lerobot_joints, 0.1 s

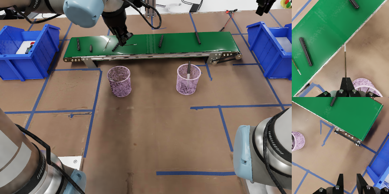R joints 75 -96 103 -100 -87 -45, 480 -355 294, 4 2 -100, 51 -86 0, 23. L joints -104 -93 -117 -44 90 33, 488 114 184, 26 -7 -96, -71 -69 -14, 1. Camera -123 23 614, 63 1 -78, -1 -100 -3
{"right_j1.pos": 75.0, "right_j2.pos": -96.3, "right_j3.pos": 103.1, "right_j4.pos": -100.0, "right_j5.pos": -87.4, "right_j6.pos": -45.4, "right_grip.pos": 26, "left_j1.pos": -104.1, "left_j2.pos": -93.3, "left_j3.pos": -116.8, "left_j4.pos": -44.0, "left_j5.pos": 89.9, "left_j6.pos": 32.7, "left_grip.pos": 2}

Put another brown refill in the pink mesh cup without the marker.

{"right_j1.pos": 75.0, "right_j2.pos": -96.3, "right_j3.pos": 103.1, "right_j4.pos": -100.0, "right_j5.pos": -87.4, "right_j6.pos": -45.4, "right_grip.pos": 25, "left_j1.pos": -103.4, "left_j2.pos": -91.5, "left_j3.pos": -114.3, "left_j4.pos": -61.1, "left_j5.pos": 94.1, "left_j6.pos": 53.0, "left_grip.pos": 0}
